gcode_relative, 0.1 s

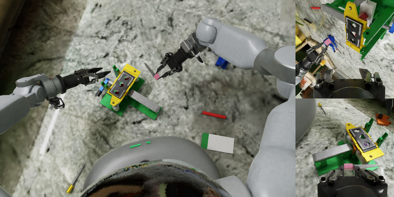R 465 -122 185, -18 65 -74, 92 38 11, 22. L 507 94 256, 28 -87 -41, 56 49 -66, 66. Camera 115 -5 1261, 24 -5 -97, -20 -98 0

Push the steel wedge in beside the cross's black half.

T1 G91 G1 X-0.6 Y1.5 Z-1.3 A-1.0 B-0.2 C1.2 S0.0
T2 G91 G1 X0.0 Y0.0 Z0.0 A0.0 B0.0 C0.0 S65.7
